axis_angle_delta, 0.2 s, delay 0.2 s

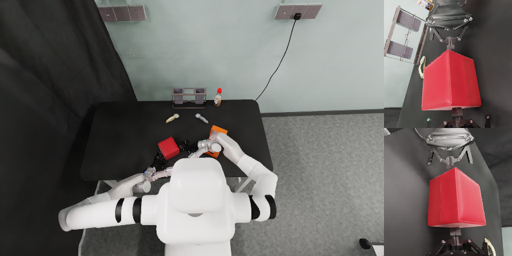R 427 67 53, 15 87 -46, 56 31 77, 0. L 363 181 50, 81 -35 -46, -57 -31 -76, 0. Camera -111 23 1227, 50 -2 -87, -3 -100 1

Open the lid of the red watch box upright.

right position: -0.4 0.8 0.2; rotation: -0.33 0.94 0.07 1.7
left position: 0.6 -0.7 0.3; rotation: -0.48 0.87 0.14 1.3
